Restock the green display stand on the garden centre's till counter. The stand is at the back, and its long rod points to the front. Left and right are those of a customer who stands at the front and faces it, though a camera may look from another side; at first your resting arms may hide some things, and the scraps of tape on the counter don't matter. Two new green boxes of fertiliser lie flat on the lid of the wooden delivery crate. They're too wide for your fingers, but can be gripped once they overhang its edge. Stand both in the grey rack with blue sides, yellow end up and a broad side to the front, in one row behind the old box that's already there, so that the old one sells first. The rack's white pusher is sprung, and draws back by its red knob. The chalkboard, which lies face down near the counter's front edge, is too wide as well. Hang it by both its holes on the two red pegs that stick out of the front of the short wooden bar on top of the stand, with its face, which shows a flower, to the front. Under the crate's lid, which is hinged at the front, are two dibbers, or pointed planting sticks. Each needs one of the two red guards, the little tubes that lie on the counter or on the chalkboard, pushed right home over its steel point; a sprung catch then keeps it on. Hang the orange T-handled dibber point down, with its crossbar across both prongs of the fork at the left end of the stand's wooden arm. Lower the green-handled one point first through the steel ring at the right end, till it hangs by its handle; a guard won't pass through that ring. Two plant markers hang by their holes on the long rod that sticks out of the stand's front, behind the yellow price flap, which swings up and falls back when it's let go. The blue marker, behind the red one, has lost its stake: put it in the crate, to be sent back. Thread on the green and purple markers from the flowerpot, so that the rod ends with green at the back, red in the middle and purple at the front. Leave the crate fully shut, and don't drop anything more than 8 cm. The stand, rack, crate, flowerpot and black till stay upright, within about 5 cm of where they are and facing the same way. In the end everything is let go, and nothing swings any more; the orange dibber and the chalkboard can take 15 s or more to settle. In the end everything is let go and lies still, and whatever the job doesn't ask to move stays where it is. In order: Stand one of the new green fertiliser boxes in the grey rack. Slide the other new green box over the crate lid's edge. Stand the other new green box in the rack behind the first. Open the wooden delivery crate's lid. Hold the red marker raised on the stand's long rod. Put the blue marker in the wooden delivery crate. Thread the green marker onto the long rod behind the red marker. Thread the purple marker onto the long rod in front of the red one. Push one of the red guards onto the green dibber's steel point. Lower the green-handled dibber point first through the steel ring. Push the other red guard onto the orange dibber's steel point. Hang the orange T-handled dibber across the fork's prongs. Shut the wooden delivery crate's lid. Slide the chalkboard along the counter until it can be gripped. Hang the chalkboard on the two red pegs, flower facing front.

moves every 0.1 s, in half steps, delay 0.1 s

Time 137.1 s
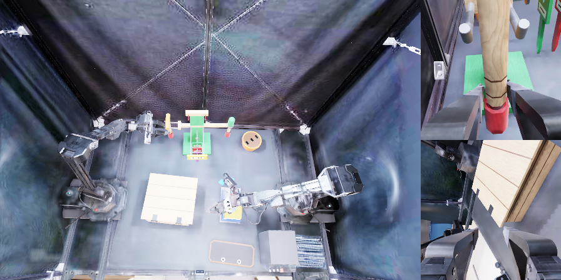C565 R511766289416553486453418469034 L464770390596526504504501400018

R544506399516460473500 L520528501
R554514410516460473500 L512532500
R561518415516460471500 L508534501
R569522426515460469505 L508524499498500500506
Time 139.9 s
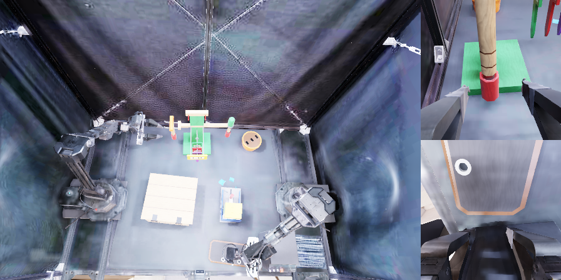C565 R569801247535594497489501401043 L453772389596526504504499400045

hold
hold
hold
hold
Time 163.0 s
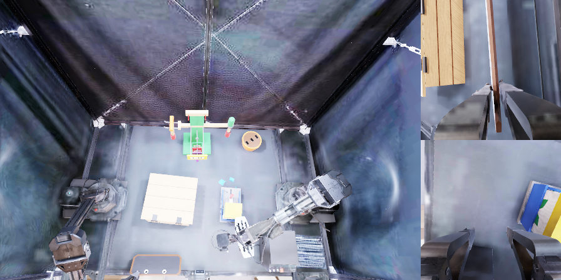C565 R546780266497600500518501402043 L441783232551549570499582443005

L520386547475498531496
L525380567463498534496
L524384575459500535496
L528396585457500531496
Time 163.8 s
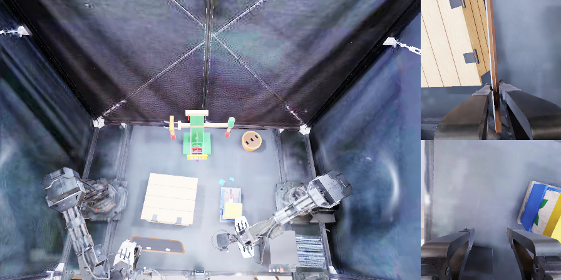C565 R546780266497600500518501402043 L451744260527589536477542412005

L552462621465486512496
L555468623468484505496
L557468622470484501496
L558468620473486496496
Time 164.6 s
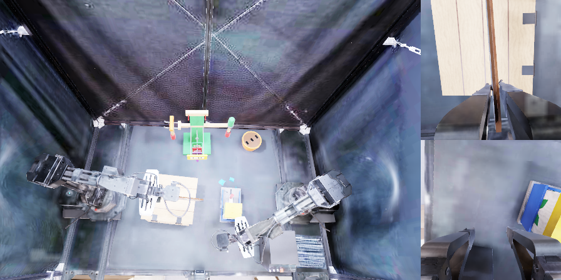C565 R546780266497600500518501402043 L468727306527596508496509400005

L568468629487492480496
L563486636489494484496
L560502640490494486496
L550518646492496487496
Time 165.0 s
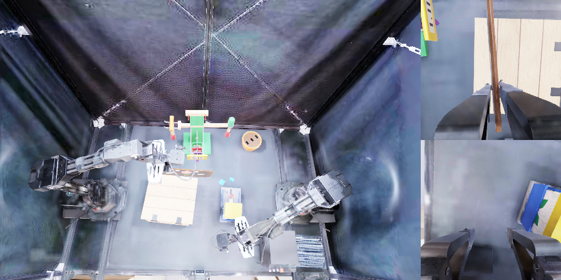C565 R546780266497600500518501402043 L475721330538592504502503400005

L545528649492498487496
L541534651494498487496
L537536652493500485496
L532532655497502482496
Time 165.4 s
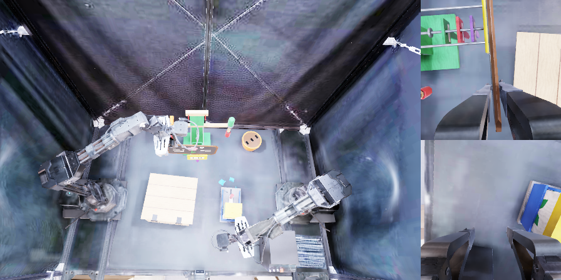C565 R546780266497600500518501402043 L478724356545589502504501400005

L526528656499502480496
L521520606500500486496
L521516553497500492496
L525512514497504496496
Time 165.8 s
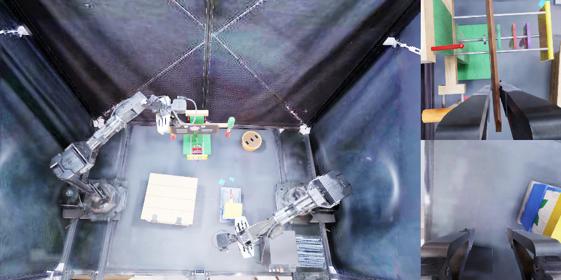C565 R546780266497600500518501402043 L478726375551586504506501400005

L523512506497504496496
L521514507
L521514507
L517510505
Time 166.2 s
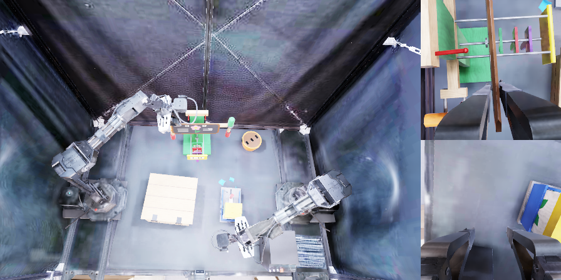C565 R546780266497600500518501402043 L480727375552585502504500400005

L511506502
L506502499
hold
hold
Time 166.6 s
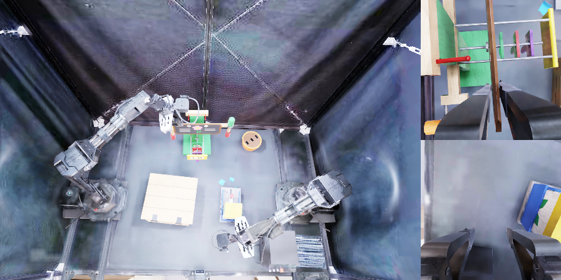C565 R546780266497600500518501402043 L481728376553585502504499400005

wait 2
L499496506
L498494511
L496490511502502500496
L494490515
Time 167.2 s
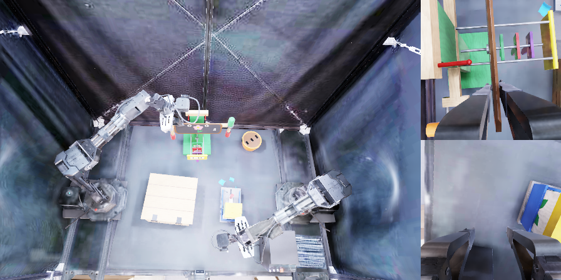C565 R546780266497600500518501402043 L482727376553585501503500400005

L491492518
L489492520
L490494516
L492498511
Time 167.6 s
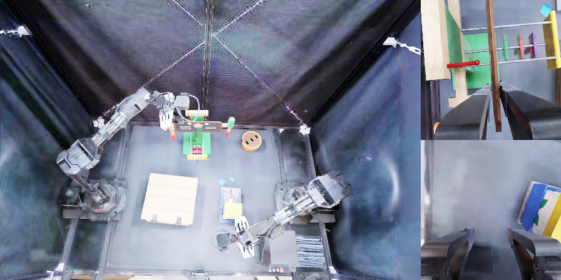C565 R546780266497600500518501402043 L482726378553585502502501400005

L493500505
L493500505
L493500505
L493500505
L495500505
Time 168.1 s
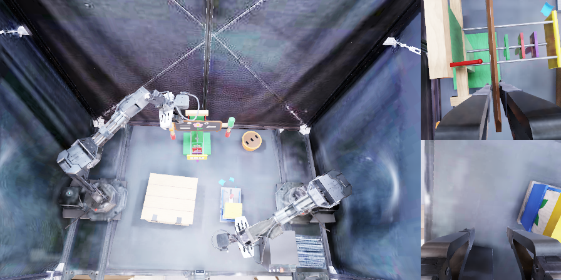C565 R546780266497600500518501402043 L481725378553585502502501400005

L496500503
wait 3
L498498500
L498498500500498498496
L498498502
L496496503
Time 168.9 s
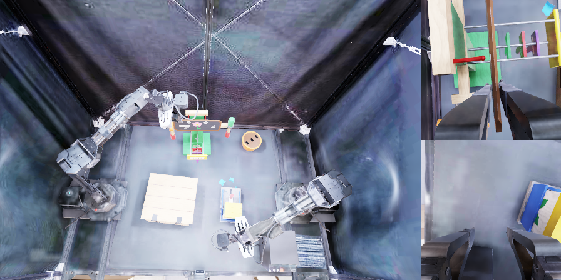C565 R546780266497600500518501402043 L481725379553585502503500400005

hold
hold
hold
hold
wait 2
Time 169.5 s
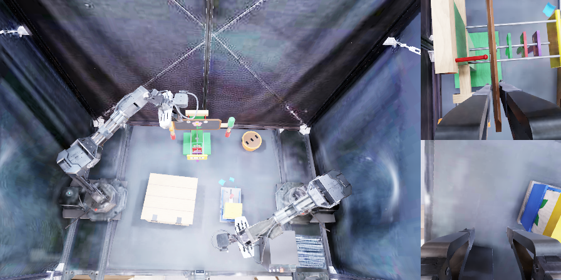C565 R546780266497600500518501402043 L481725379553585502503500400005

hold
hold
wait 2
L499502508502498500496
L500504514
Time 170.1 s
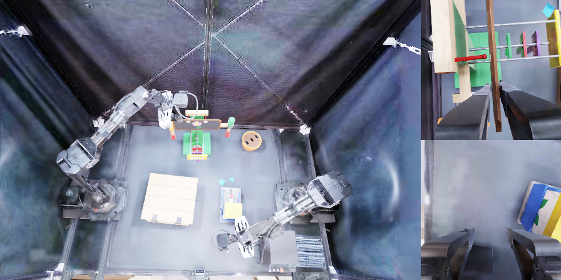C565 R546780266497600500518501402043 L480725379554584502503500400005

L499504518
L500506522
L501506520
L501506516
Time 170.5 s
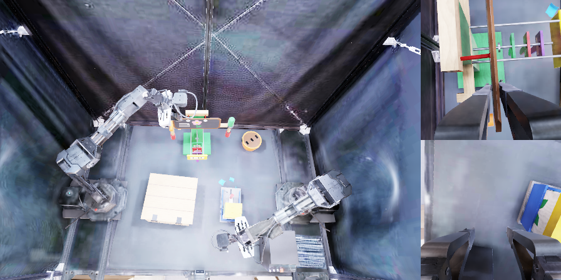C565 R546780266497600500518501402043 L480725381554584503504501400005

L502504512
L502504510
L502504510
L502504510
L503504508
